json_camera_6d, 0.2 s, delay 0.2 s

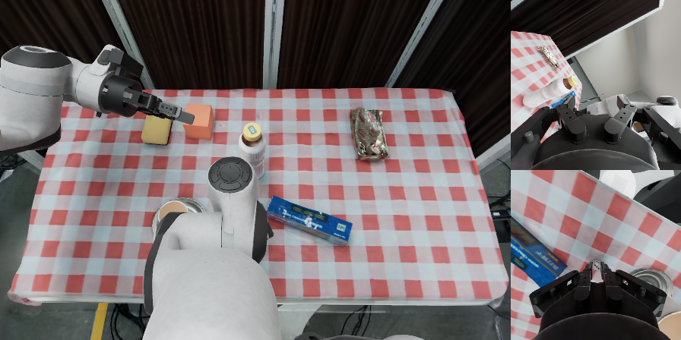R -37 142 832, 1 42 91, -91 39 -17, 16. L -140 -107 675, 95 30 -8, -8 0 -100, 85. Camera 858, 0 -42 -91
{"right": {"position": [-0.037, 0.142, 0.832], "rotation": [0.423, 0.823, -0.379, -0.906, 0.387, -0.170], "gripper": 0.016}, "left": {"position": [-0.140, -0.107, 0.675], "rotation": [0.303, -0.953, -0.020, -0.081, -0.005, -0.997], "gripper": 0.085}}

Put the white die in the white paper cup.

{"right": {"position": [-0.107, 0.104, 0.765], "rotation": [0.421, 0.822, -0.383, -0.907, 0.384, -0.173], "gripper": 0.014}, "left": {"position": [-0.140, -0.107, 0.675], "rotation": [0.301, -0.953, -0.020, -0.081, -0.005, -0.997], "gripper": 0.085}}
